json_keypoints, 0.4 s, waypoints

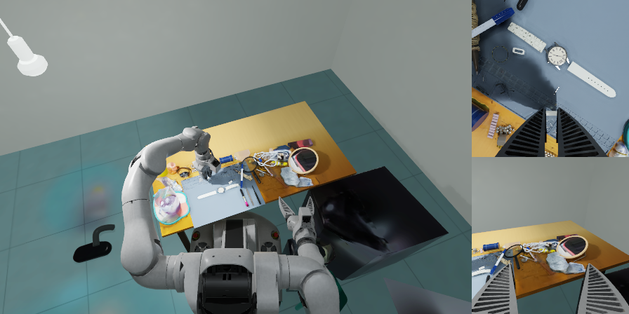R 368 -269 193, 92 0 -39, 0 -100 -1, 119. L 581 141 30, 0 0 -100, -80 60 0, 18. Camera -169 -34 1287, 57 2 -82, 0 -100 -2
{"right": {"points": [257.5, -269.3, 239.5, 368.0, -199.3, 193.3, 368.0, -338.5, 192.2]}, "left": {"points": [580.8, 140.8, 150.5, 565.6, 151.7, 30.5, 595.8, 129.3, 30.5]}}

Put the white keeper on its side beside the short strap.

{"left": {"points": [533.3, 44.5, 157.1, 522.5, 56.8, 37.1, 543.3, 32.2, 37.1]}}
